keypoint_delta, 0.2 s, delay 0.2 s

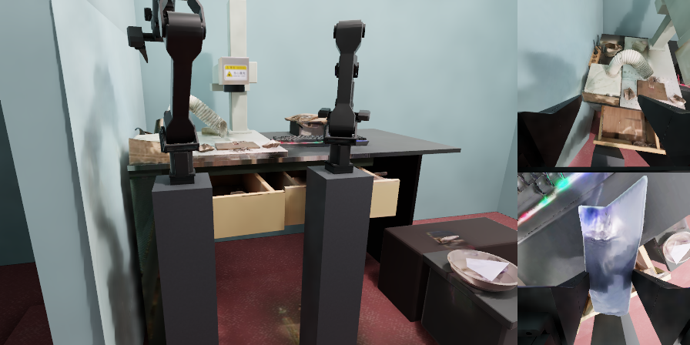R 323 177 1199, 3 99 15, 93 3 -38, 50. L -290 -75 996, -27 73 63, 92 0 39, 85. Camera 237, 0 27 96, 100 0 0

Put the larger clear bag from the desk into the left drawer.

R455451407539488528465486572 L500500500504500502496500498
